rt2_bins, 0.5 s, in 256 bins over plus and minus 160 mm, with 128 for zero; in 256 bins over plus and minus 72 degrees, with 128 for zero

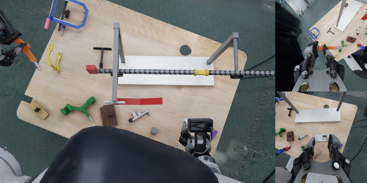R 291 -145 186, 70 35 -62, 38 -92 -8, 45. L 303 391 405, 67 -21 -71, -53 -81 -25, 14. Camera 193 9 1092, 15 6 -99, 37 -93 0

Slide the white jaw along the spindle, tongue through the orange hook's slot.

0 136 129 179 84 89 181 255 160 42 188 124 131 110 255
